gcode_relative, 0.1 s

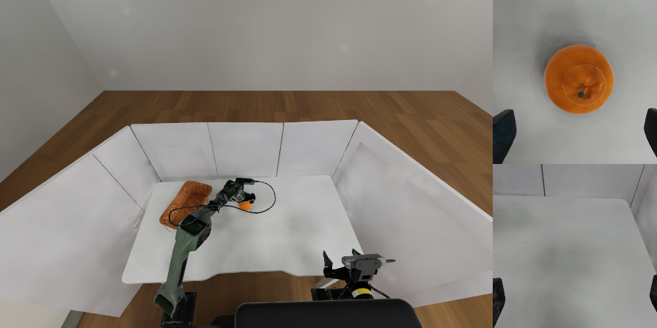R 120 -308 297, 89 1 -45, 3 -100 4, 100. L 459 48 113, 27 -15 -95, -18 -98 10, 100. Camera -80 16 1015, 67 1 -75, -1 -100 -2

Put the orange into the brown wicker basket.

T2 G91 G1 X3.1 Y-0.9 Z-7.7
